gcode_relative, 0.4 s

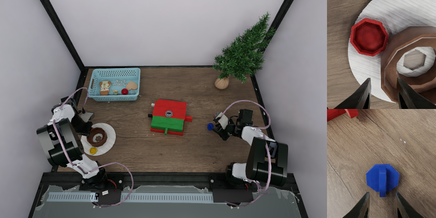R 266 -269 39, 46 50 -74, 73 -69 -2, 28. L 234 418 56, -2 -1 -100, -17 -99 1, 28. Camera -168 -8 952, 52 2 -85, 0 -100 -2

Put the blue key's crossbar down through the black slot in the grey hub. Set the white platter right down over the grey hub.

T1 G91 G1 X6.4 Y5.6 Z-7.9 A-0.1 B0.2 C0.2 S28.5
T2 G91 G1 X-0.4 Y-0.2 Z-9.8 A0.0 B0.0 C0.0 S27.5
